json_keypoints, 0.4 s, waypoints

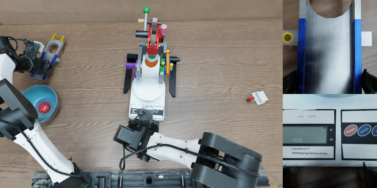R 228 22 25, 62 -1 -78, -9 -99 -5, 70. L 497 472 57, 47 -14 -87, -29 -96 0, 67. Camera 65 26 792, 35 0 -94, -3 -100 -1
{"right": {"points": [153.0, 23.4, 119.0, 231.7, 66.6, 27.6, 223.9, -22.7, 22.7]}, "left": {"points": [440.8, 489.0, 162.0, 484.2, 430.3, 57.3, 509.2, 513.7, 57.1]}}

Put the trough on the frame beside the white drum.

{"right": {"points": [153.9, 25.4, 117.4, 232.0, 64.9, 23.6, 223.2, -25.1, 22.1]}, "left": {"points": [440.8, 489.0, 162.2, 490.2, 449.9, 57.5, 503.5, 494.3, 57.4]}}
